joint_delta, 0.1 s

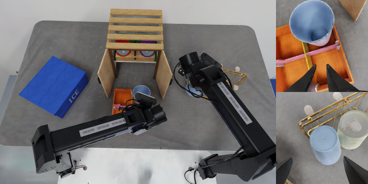R joints 24 87 85 -63 31 60, 357 -247 208, 49 -34 -80, -66 -75 -8, 75. L joints -66 100 83 -56 -30 -44, 230 -10 135, 53 -2 -85, -27 -95 -15, 15. Camera 1 1 855, 40 0 -92, 2 -100 1

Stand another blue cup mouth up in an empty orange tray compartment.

R509527507486548511501 L500500500500500500501
